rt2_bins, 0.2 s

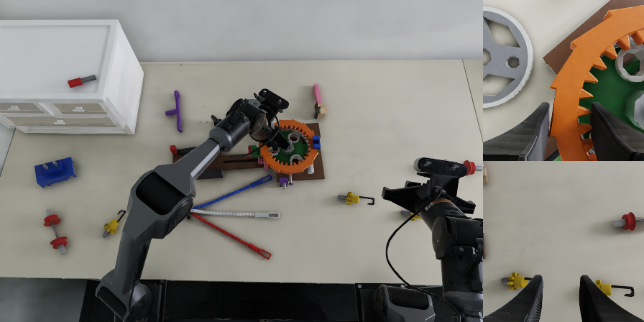R 228 -330 241, 60 -12 -79, -18 -98 1, 26. L 423 -22 101, 28 -23 -93, -60 -80 2, 29. Camera -11 4 989, 37 5 -93, 2 -100 -4

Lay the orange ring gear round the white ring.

0 128 128 128 128 128 128 185 128 128 128 128 128 128 255
